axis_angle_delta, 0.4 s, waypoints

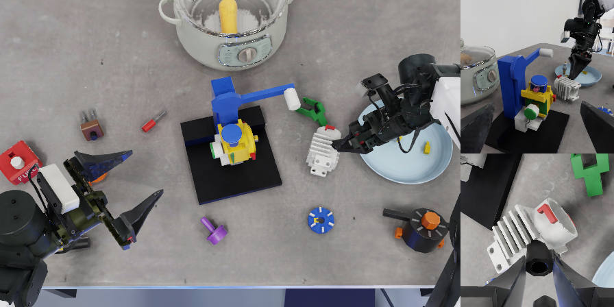R 374 -220 76, 0 57 -82, 52 -70 -49, 23. L 264 136 221, 60 -79 -12, -80 -60 2, 80. Camera 2 6 878, 41 -1 -91, -2 -100 0

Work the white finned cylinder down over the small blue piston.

right position: -5.1 3.8 7.0; rotation: -0.20 -0.84 0.51 22.4; gripper: 0.0
left position: 0.0 0.0 0.0; rotation: 0.04 0.59 -0.80 0.1; gripper: 8.0
